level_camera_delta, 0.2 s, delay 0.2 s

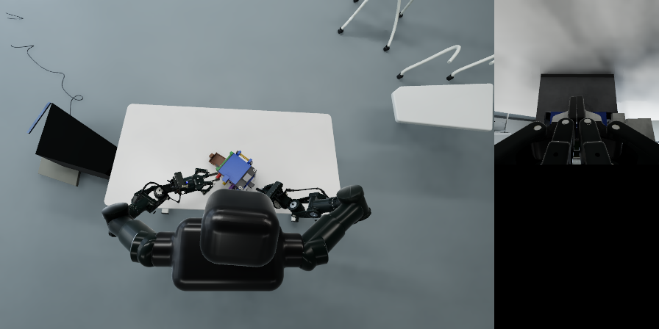R 69 1214 265, -55 70 45, -63 1 -78, 3. L -137 1164 320, 91 24 35, 36 -1 -93, 29. Camera 1283, 1 95 31, 100 -1 0

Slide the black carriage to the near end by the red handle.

R501502497499500500499 L500500500500500500499
